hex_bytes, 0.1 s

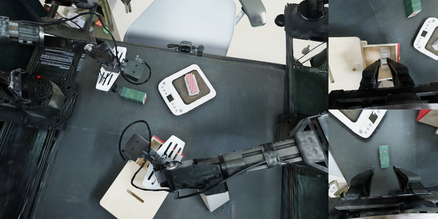R -136 649 291, 25 96 -9, -33 0 -94, 56. L -13 656 47, -17 94 28, 54 -15 83, 16. Camera 745, 0 96 30, 100 0 0

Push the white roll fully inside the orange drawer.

8048028038008008002477F97FE80E800800800BFF
